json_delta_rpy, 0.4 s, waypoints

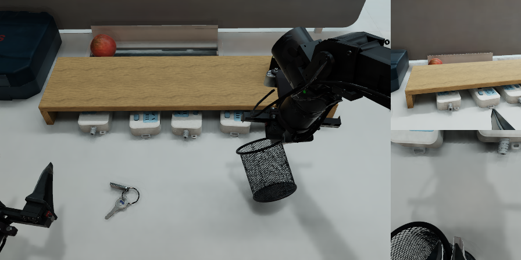R 349 -157 110, 24 11 -97, 0 -99 -11, 12. L 248 269 173, 98 -18 4, -18 -98 -2, 88. Camera -37 0 607, 64 0 -77, -1 -100 0

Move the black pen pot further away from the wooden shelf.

{"right": {"position": {"x": -1.3, "y": -0.5, "z": 3.1}, "rotation": {"roll": 0.3, "pitch": -0.3, "yaw": 0.0}, "grip": 0.00}}
